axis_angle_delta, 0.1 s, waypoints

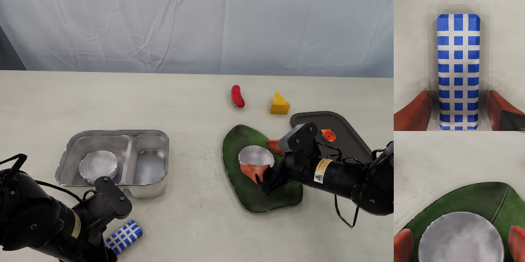R 368 -150 38, 64 64 -43, 71 -71 -2, 89. L 165 149 14, 14 -12 -98, -72 -70 -2, 52. Camera -7 -6 485, 71 -1 -70, 1 -100 2

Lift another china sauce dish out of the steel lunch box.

right position: 0.1 0.0 0.5; rotation: 0.38 -0.50 -0.78 0.1; gripper: 8.8
left position: 0.0 0.0 0.7; rotation: -0.85 0.02 0.53 0.4; gripper: 5.2
